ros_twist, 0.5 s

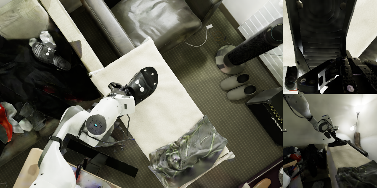R 630 -49 247, 50 -2 -86, 30 94 15, 4. Camera 545 -158 1298, 8 3 -100, 40 -92 0

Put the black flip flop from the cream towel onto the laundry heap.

twist: {linear: {x: -0.081, y: 0.205, z: 0.014}, angular: {x: 0.01, y: 0.01, z: 0.36}}
gripper: {position: 0.000}
